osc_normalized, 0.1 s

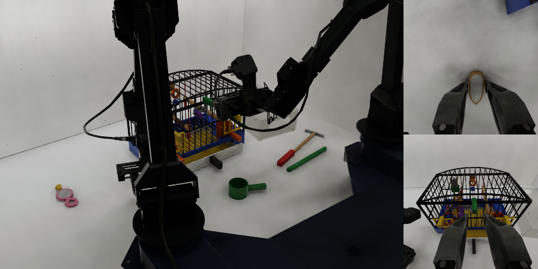R 288 -22 208, 95 2 -32, 2 -100 0, 26. L 259 207 16, -2 1 -100, -32 -95 0, 29. Camera -485 553 668, 72 -48 -50, -56 -83 0

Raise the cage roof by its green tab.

[-0.002, 0.002, 0.002, 0.000, 0.000, 0.000, 0.23, 0.000, 0.000, 0.000, 0.000, 0.000, 0.000, 1.00]
